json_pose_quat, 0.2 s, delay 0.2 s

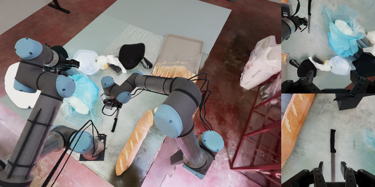R 275 228 170, -13 2 -99, 16 99 0, 45. L 370 424 545, 46 0 -89, -1 100 0, 88. Camera -170 15 1193, 49 2 -87, 0 -100 -2
{"right": {"position": [0.275, 0.228, 0.170], "rotation": [0.064, -0.080, -0.995, -0.005], "gripper": 0.045}, "left": {"position": [0.370, 0.424, 0.545], "rotation": [0.236, -0.007, 0.972, 0.000], "gripper": 0.088}}

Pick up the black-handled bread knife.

{"right": {"position": [0.259, 0.247, 0.066], "rotation": [0.070, -0.082, -0.994, -0.005], "gripper": 0.046}}
